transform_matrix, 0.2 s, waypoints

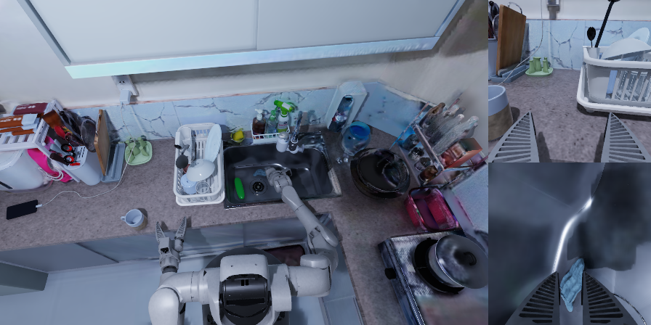R 693 -174 58, 64 12 -76, -71 -30 -64, 37. L 319 334 285, 94 14 -30, 15 -99 1, 119. Camera -91 -2 1462, 52 -2 -85, -4 -100 -1
right matrix: 0.304 -0.709 0.636 0.693 -0.946 -0.301 0.117 -0.174 0.109 -0.638 -0.762 0.058; gripper: 0.037
left matrix: 0.291 0.149 0.945 0.319 0.050 -0.989 0.141 0.334 0.955 0.007 -0.296 0.285; gripper: 0.119

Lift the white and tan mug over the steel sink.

right matrix: 0.311 -0.707 0.635 0.681 -0.943 -0.313 0.114 -0.177 0.119 -0.635 -0.764 0.068; gripper: 0.039
left matrix: 0.271 0.210 0.939 0.310 0.062 -0.978 0.201 0.361 0.961 0.004 -0.278 0.282; gripper: 0.118
